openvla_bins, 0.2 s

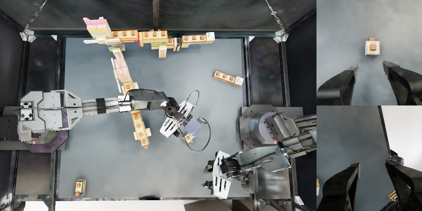R 175 271 709, -28 51 81, -29 76 -58, 41. L 103 95 770, 44 52 73, -62 77 -17, 42. Camera 850, 2 -11 -99

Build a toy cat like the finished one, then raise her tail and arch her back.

128 128 128 128 128 128 193 130 132 134 133 134 133 202
